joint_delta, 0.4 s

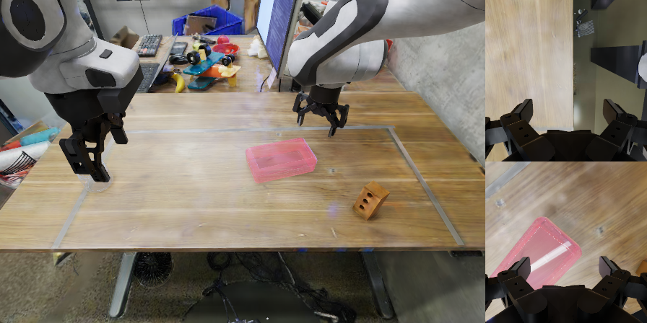R joints 7 18 -1 -118 0 135 -5, 590 -190 152, 1 0 -100, -56 -83 0, 85. L joints 0 -42 0 -154 1 112 46, 326 252 309, 0 2 -100, -100 3 0, 85. Camera 7 25 633, 69 0 -73, -1 -100 -1

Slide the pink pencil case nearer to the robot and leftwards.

R495616512622497490406500
